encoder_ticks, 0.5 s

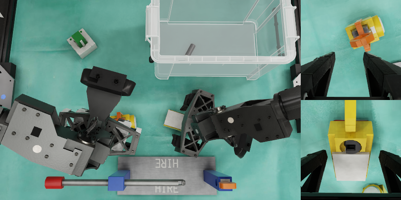R joints 14 16 29 -15 34 -137, -69 -75 31, 8 25 -96, -95 30 -1, 63. L joints -21 10 10 17 76 -101, -81 100 139, 30 0 -95, -25 -96 -7, 34. Camera -132 2 687, 19 1 -98, 1 -100 -1
2206,2231,2373,1879,2439,490,63,1812,2163,2165,2239,2908,900,34

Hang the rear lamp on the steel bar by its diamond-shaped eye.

2203,2245,2372,1877,2432,489,63,1866,1918,2332,2157,2795,1537,0
